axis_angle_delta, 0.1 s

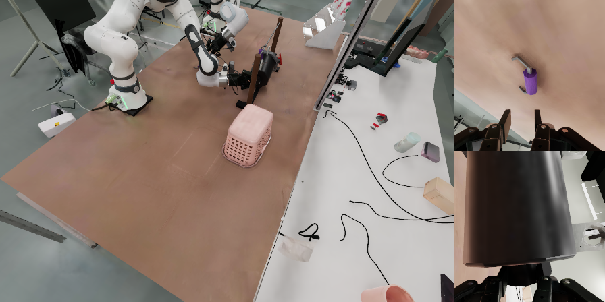R 591 -106 124, 91 42 5, 2 -16 99, 37. L 179 14 93, -56 -42 -71, 80 -50 -33, 32. Camera 861 -1149 871, -22 54 -81, 89 44 6

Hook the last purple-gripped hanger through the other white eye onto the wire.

right position: 0.0 0.0 0.0; rotation: 0.71 0.01 -0.71 0.1; gripper: 0.0
left position: 0.1 -0.4 -0.5; rotation: -0.11 0.76 0.64 2.3; gripper: 3.2
